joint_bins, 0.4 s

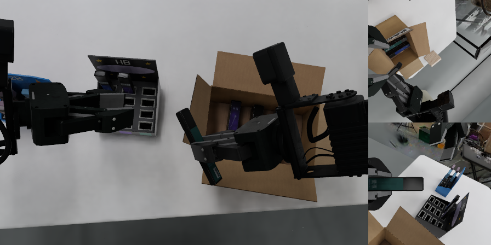R joints -73 -47 78 -98 -124 51 -8, 421 -9 251, 3 77 -64, 49 -57 -66, 22. L joints -58 61 -59 -98 95 44 -29, 471 118 293, 15 -91 -38, -67 -38 64, 41. Camera 326 28 803, 24 -1 -97, 0 -100 0

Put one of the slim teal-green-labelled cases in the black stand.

143 132 111 130 184 133 213 24 123 114 121 154 105 129 52 102
